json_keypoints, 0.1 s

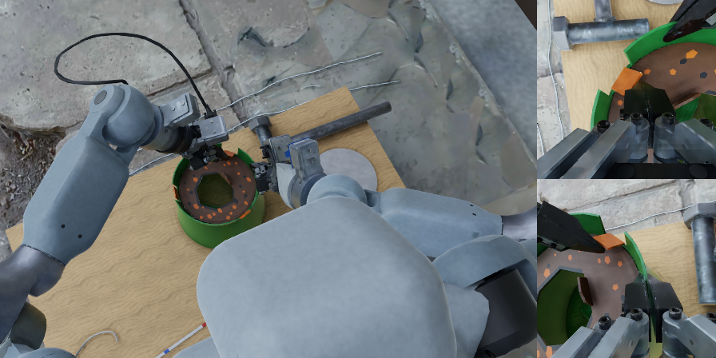R 435 -120 281, 67 20 -72, 1 -97 -26, 4. L 470 -78 286, -10 -50 -86, -98 17 2, 0. Camera -29 67 1481, 33 -16 -93, -43 -90 0
{"right": {"points": [354.5, -143.6, 367.3, 434.6, -108.6, 284.2, 434.8, -131.3, 278.2]}, "left": {"points": [481.8, -18.1, 389.1, 459.8, -76.4, 286.2, 479.5, -79.9, 285.9]}}

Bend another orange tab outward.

{"right": {"points": [352.6, -141.0, 367.4, 432.0, -106.3, 283.8, 432.3, -125.6, 278.5]}, "left": {"points": [484.6, -18.5, 390.1, 463.6, -77.1, 287.0, 483.3, -80.5, 286.8]}}
